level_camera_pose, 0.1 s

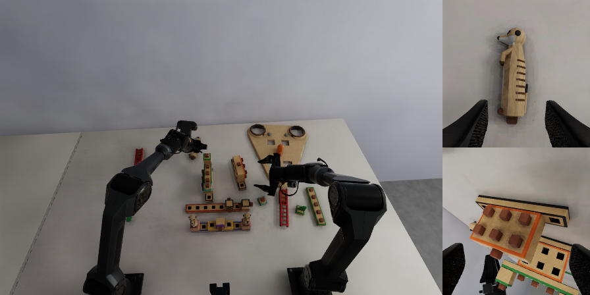R 135 796 484, -65 63 42, -21 38 -90, 91. L -154 795 630, 9 84 53, 99 0 -16, 50. Camera 887, -2 79 62, 100 3 0
R534699371435563542479538410091 L462699408509584553599500484050

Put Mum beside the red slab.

L461702408509584553599500484049
